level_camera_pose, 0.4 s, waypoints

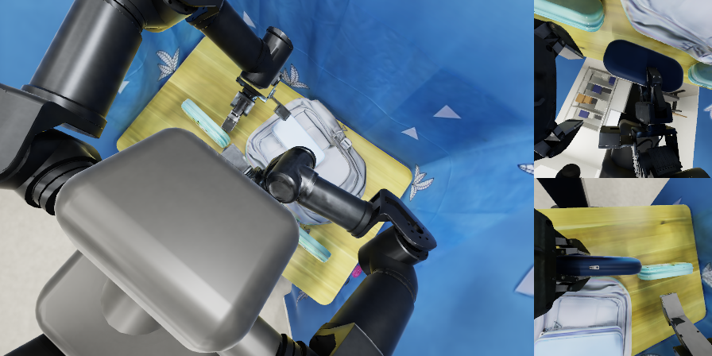R -54 768 96, -21 95 24, 75 0 66, 37. L -122 672 218, -57 26 -78, 7 -93 -36, 106. Camera 893, 0 99 13, 100 0 0
R487692274479595524575500566037 L469668304443526422507407464106

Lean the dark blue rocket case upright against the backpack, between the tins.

R487695273479596521577502564016 L469668305442526423507407463107
